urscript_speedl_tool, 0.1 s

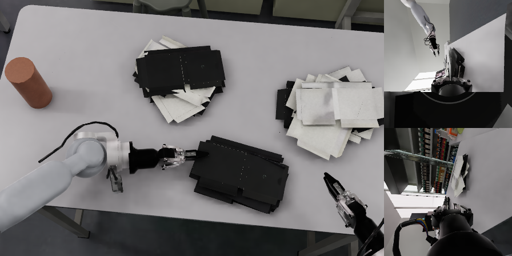R 308 998 266, -44 21 87, 20 97 -13, 25. L 33 1064 346, 98 13 12, -14 99 4, 5. Camera 1117, 0 93 36, 100 0 0

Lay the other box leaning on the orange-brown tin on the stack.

speedl(in_tool([0.000, 0.000, 0.000, 0.00, 0.00, 0.00]), a=5) # right
rq_move(184) # right
speedl(in_tool([-0.002, -0.006, -0.007, 0.00, 0.00, 0.00]), a=5) # left
rq_move(166) # left
